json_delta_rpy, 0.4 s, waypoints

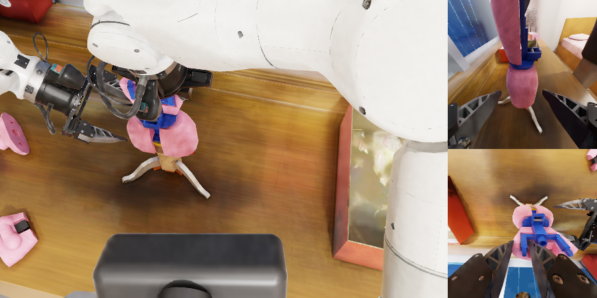R 423 68 296, 29 -6 -96, 18 98 -1, 28. L 440 177 182, -16 -85 -50, -98 20 -2, 82. Camera 0 -25 854, 49 2 -87, 2 -100 -1

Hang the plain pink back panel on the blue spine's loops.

{"right": {"position": {"x": 0.3, "y": -1.1, "z": -7.2}, "rotation": {"roll": -0.3, "pitch": 0.1, "yaw": 0.1}, "grip": 0.00}, "left": {"position": {"x": -0.1, "y": 0.0, "z": -0.2}, "grip": 1.00}}
